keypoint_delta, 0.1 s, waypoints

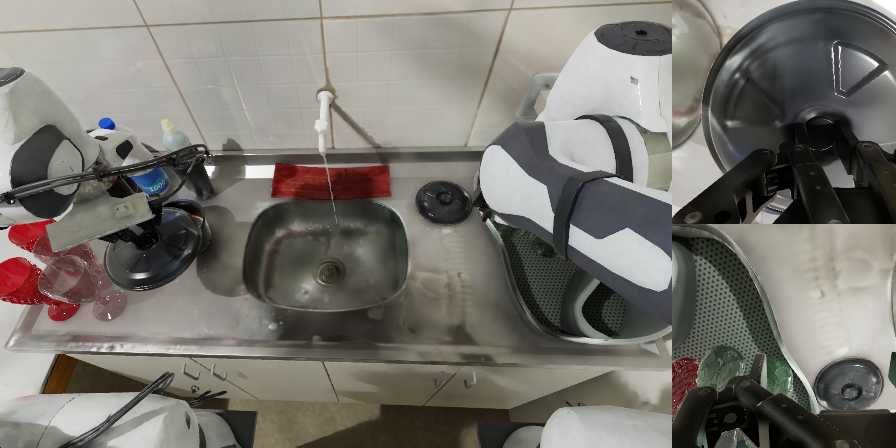R 263 533 340, 3 100 8, -96 0 29, 88. L -399 567 356, -1 100 0, -90 -1 -43, 26. Camera 914, -5 83 55, 100 7 0

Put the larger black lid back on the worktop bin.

R498501501507499499498501500 L441484529523500514478499488
